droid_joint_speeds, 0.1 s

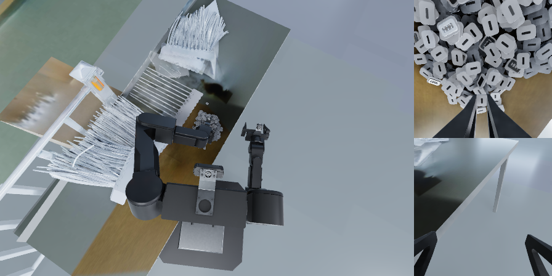R joints 4 6 0 -104 -6 -1 31, 446 -229 73, 93 1 -36, 1 -100 0, 99. L joints 60 -17 -99 105 80 81 -65, 345 51 37, 5 7 -100, -20 -98 -8, 11. Camera -5 4 1212, 29 2 -96, 10 -99 1

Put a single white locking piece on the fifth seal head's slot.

[0.00, 0.00, 0.00, 0.00, 0.00, 0.00, 0.00, 0.01, 0.00, 0.00, 0.00, -0.01, 0.00, -0.01, 0.00, 0.90]
